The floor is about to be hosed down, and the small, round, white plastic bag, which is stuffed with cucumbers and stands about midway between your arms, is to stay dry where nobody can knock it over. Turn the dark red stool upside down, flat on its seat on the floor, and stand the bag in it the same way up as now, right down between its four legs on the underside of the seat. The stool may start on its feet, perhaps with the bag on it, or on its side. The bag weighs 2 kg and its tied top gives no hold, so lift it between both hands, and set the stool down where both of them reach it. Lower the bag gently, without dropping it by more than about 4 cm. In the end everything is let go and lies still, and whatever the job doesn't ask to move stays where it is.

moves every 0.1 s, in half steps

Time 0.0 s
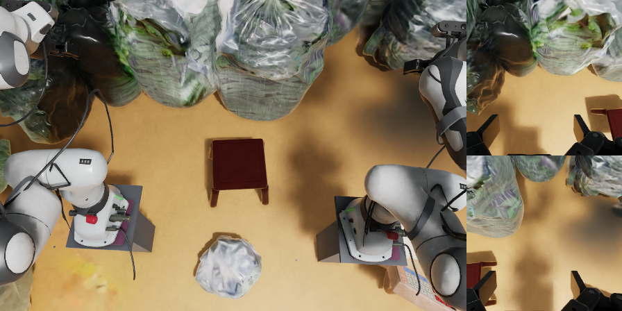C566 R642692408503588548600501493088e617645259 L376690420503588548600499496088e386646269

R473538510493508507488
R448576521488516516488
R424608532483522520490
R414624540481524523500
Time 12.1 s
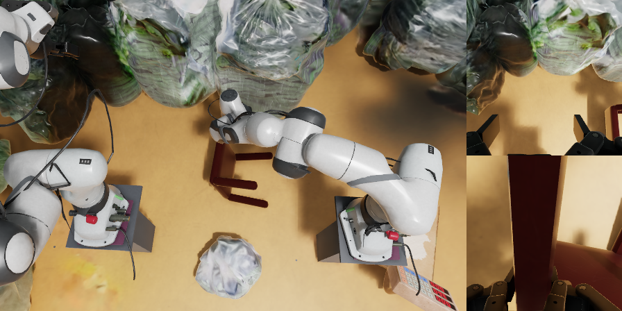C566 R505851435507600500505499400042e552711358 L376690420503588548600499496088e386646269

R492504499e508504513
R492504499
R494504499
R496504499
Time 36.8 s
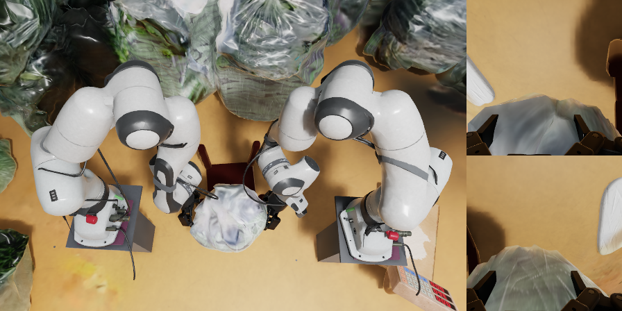C566 R531819327458583465507464407088e568653359 L468822330531588465522529593088e449653354

R325416674495508541500 L682414658493484461500
R323420671495508537500 L680418656491484461500
R324420664493506537500 L682420656491486461500
R323422660493506535500 L684420653491486461500
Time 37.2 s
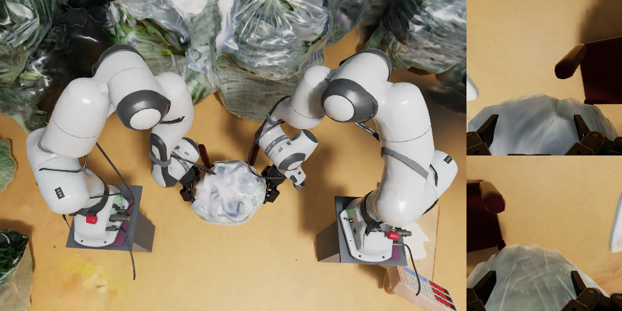C566 R531819354457583465509466406088e576653368 L468822354533589467519528594088e443652365

R325422658491506536500 L684422653489486461500
R327424654488506534500 L685422651489486461500
R326426650486504534500 L685424649487486463500
R325436638484504534500 L685436637487488463500
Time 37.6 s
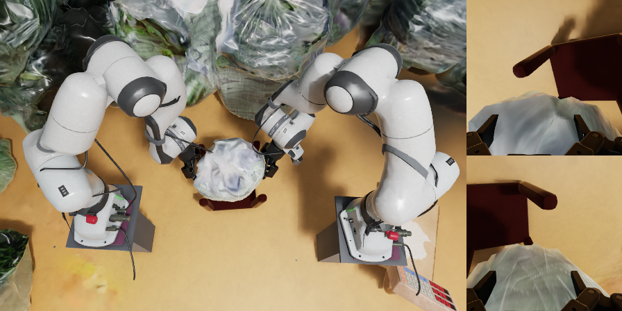C566 R531818380457584467511469406088e580654373 L468822379535589470516525595088e439653373

R325448624482504533500 L684446627485488466500e485516536
R325466578480504533500 L684464583483490466500e496528533
R325482535480506531500 L683480544483492466500
R324474499478506531500 L683470512483494466500
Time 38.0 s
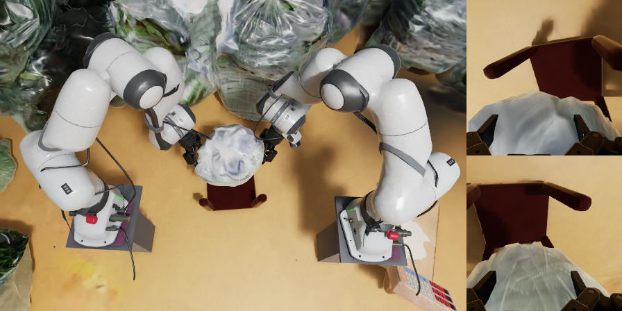C566 R531823395456584468512470405088e581660378 L468827393537589472514525596088e437658379

R326460481478506529500e480528505 L683456494484496468500
R327442476480506531500 L685440492485496466500
R328428480482506531500 L685426494487496465500
R328422480482506531500 L685420496487496465500
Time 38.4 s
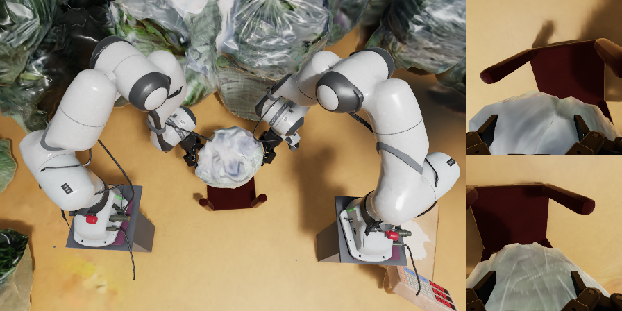C566 R531827395456584467512469406088e580664379 L468830393536588471514526596088e439662381

R328420482482506531500 L685418498487496465500
R328420482482506531500 L685418496487496465500
R328420480482506531500 L685418496487496465500
R328420480482506531500 L685418496487496465500
R328420480482506531500 L685418496487496465500
R335440469482506531500 L692438487487496465500
R341460460482506531500 L699458476487496465500
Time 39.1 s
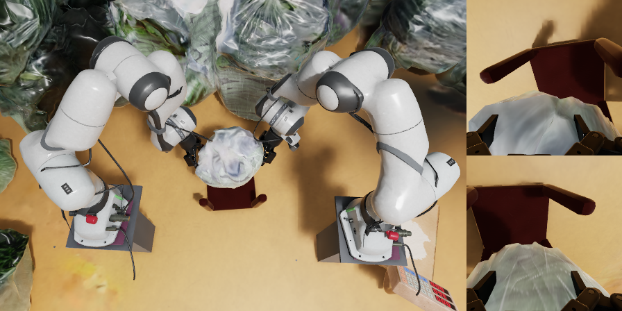C566 R531827395457584466513468406088e580665380 L469831393536588470514526595088e439663381

R345488456482506531500 L702486473487494465500
R343512460484506530500 L703508475489494465500
R339532469486508532500 L696528486491494465500
R334544480488508532500 L689540497492494467500
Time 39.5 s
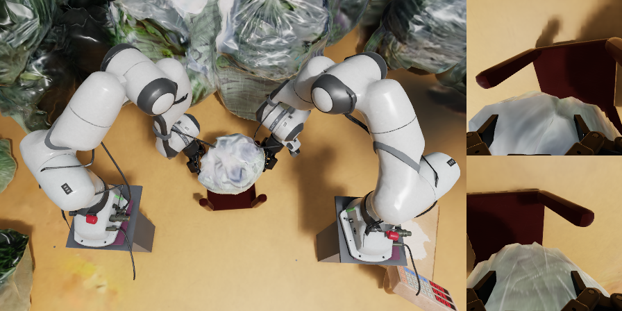C566 R533837390457583464513466407088e578672382 L471841388536587468514529595088e442672383

R329550488488508532500 L686546506494494467500
R328554492488508532500 L685548510494494467500
R328554494490508534500 L685548512495494464500
R330554494490510534500 L685548512495494464500
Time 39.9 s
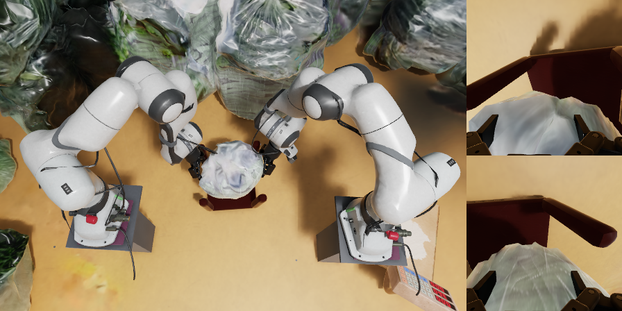C566 R533852390458583463513465407088e576687385 L471856387536588468514529595088e445686385

R330540494490510534500 L685536514495494464500
R330526494490510534500 L685522514495494464500
R330514494490510532500 L687512514495494464500e507556495
R332506494490510532500 L685504514495494464500e507548493
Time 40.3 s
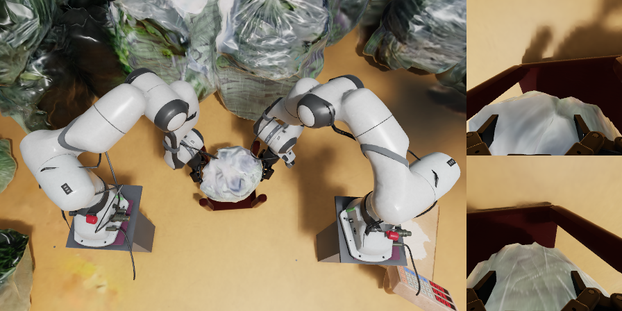C566 R533865390457583463513466407088e576700386 L471869387536588468515529595088e446699386

R330504494490508532500 L685502514495494464500
R330504494490508532500 L685500512493492465500
R330502494490508532500 L685500512493492465500
R330502492488508532500 L685498510493492465500
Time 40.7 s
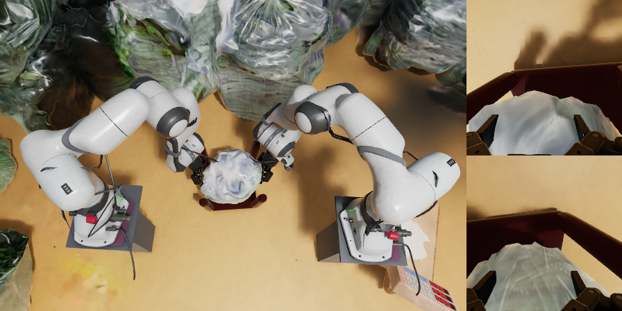C566 R533874390457583464513466407088e576708386 L471878388536588468515529595088e446708386

R332496492488508532500 L685492510493492465500
R332490492488508532500 L685486510493492465500
R333484492488508532500 L683480508493492465500
R335480491488508532500 L681478508491492465500
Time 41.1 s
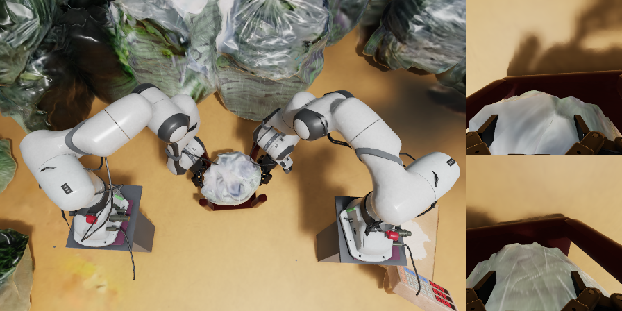C566 R533882390457583465513467406088e576716384 L471885388536588469515528595088e445715385

R347480490486508532500 L670478508492492467500
R358482491486508532500 L660480505492492467500
R367484489486506532500 L646484503492494467500
R377486488486506530500 L633494499492494467500
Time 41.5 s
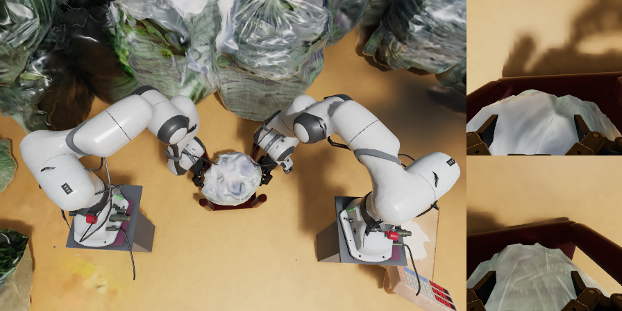C566 R534885391456582465512467407089e577720384 L471887389538587469515528595088e444718385

R377482486488506530500 L633490497492494469500
R377482486488506528500 L631490497492494471500
R377480486490506528500 L631490497492494471500
R377480486489506526500 L631490497492496473500
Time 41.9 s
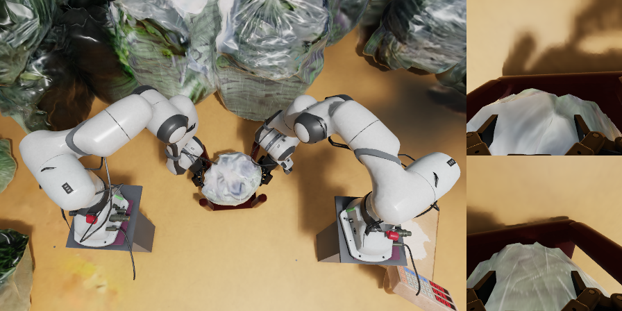C566 R534885391454581464513466407089e578720384 L471887389539586468515528595088e443718386

R377480486489506526500 L631490497494496473500
R377480486489506526500 L631490497494496473500
R377480486489506526500 L631490497494496473500
R377480486491506525500 L631490497495496474500
R406484488492504519500 L598492497495496480500
R434490492496504515500 L568494497496498486500
R463494495497502508500 L538496497497498492500
R492498497500502502500 L508498497500500498500
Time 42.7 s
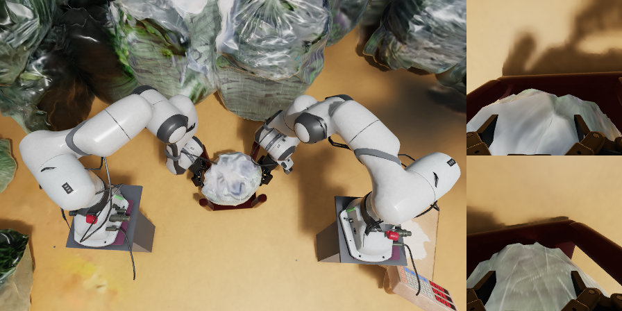C566 R534885391454581464513466407089e578720384 L471888389539586468515528595088e443718386

R516488500499502496500 L483488496499500504500
R538476501501502490500 L459478493497500510500
R555452503500502486500 L443454495498500516500
R565428502498502482500 L435428498498500518500
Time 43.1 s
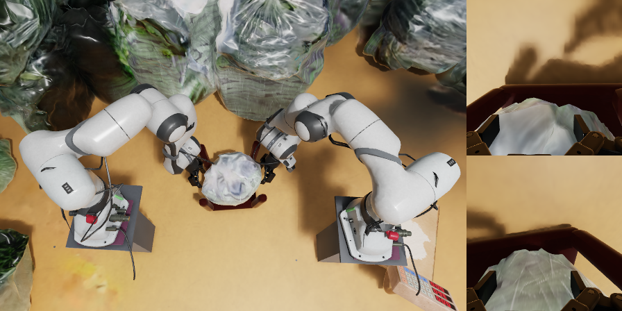C566 R539884394458584466512468406088e578717385 L465887390536588469513528595088e443716387

R561398500496502484500 L446396505496500517500
R556376499494502487500 L455370510496500515500
R550362497494504487500 L459354511496500513500e505352505
R550356495492504487500 L459348507494502513500e498346502
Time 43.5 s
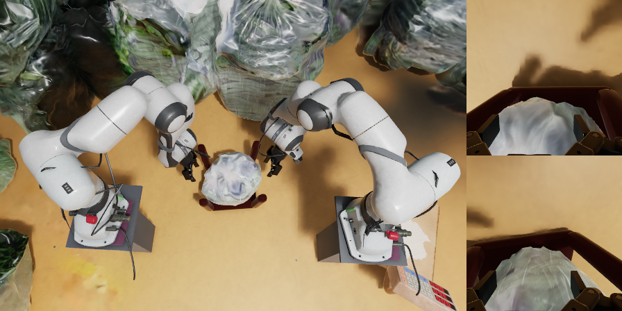C566 R546870400462587468510469405088e577703387 L458873394531590470511528595088e444703388

R536390483492504489500 L471382496493502511500
R525426473491502491500 L482418488493500507500
R511460464489502493500 L489452481493500505500
R507482463489502495500 L493476481493500505500
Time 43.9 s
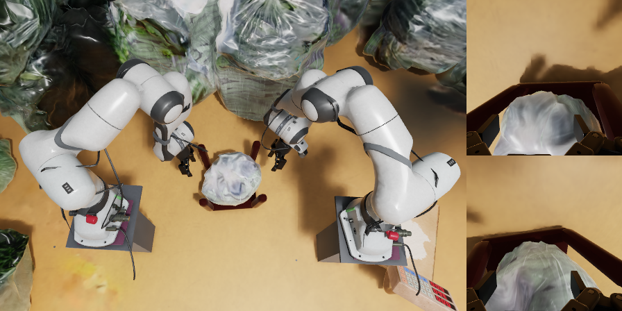C566 R550859401464588468509469405088e578691387 L455862395529591470511528595088e443691389

R503492465491502495500 L496486482493500505500
R502494469492502497500 L498488486494500503500
R497494478494502497500 L503488492
R494492489 L505488493
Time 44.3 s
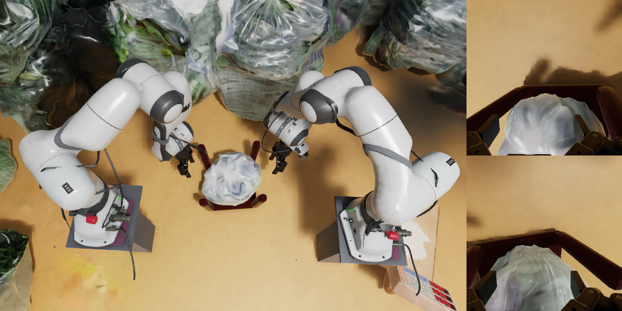C566 R551859397466588466508466406088e576690386 L454861393527591468511530595088e443690389

R494492497 L507492495
R496494501 L505494495
R500496502 L503498496
hold
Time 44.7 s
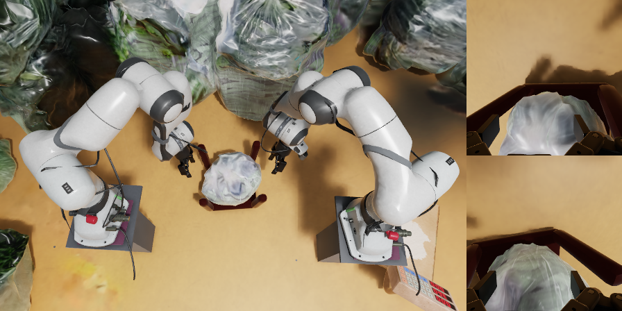C566 R550858397466587465507466406088e575690385 L455860393527591467511531595088e443689388

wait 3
L499502504
L499502504
L499502504
L498502502
R496502501 L500502502
R496502501
R496502501
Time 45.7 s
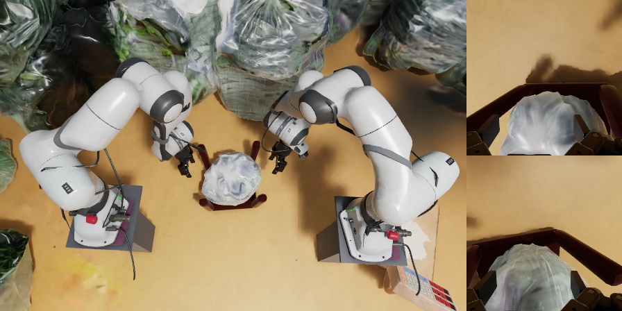C566 R550858397466587465507465407088e576689386 L455860393527590467511531594088e443689388

hold
hold
hold
hold
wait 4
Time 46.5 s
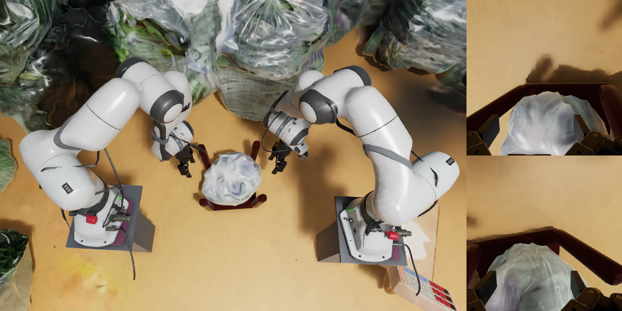C566 R550858397466587465507465406088e576689386 L455860393527590467511531594088e443689388

hold
hold
hold
hold
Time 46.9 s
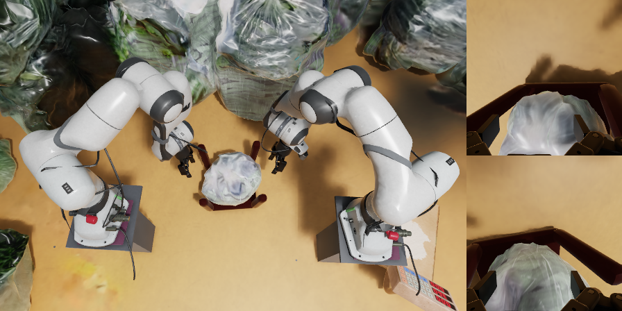C566 R550858397466587465508466406088e576689386 L455860393527590467511531594088e443689388

hold
hold
hold
hold
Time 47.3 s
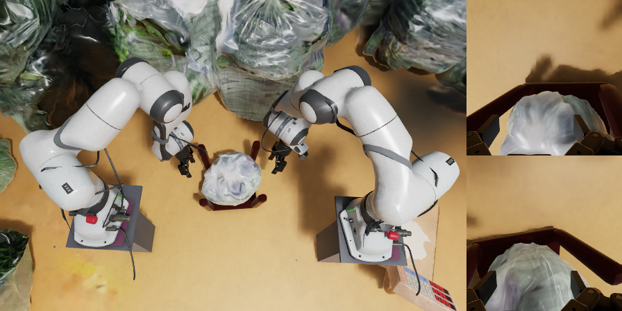C566 R550858397466587465508466406088e576689386 L455860393527590467511531594088e443689388

done
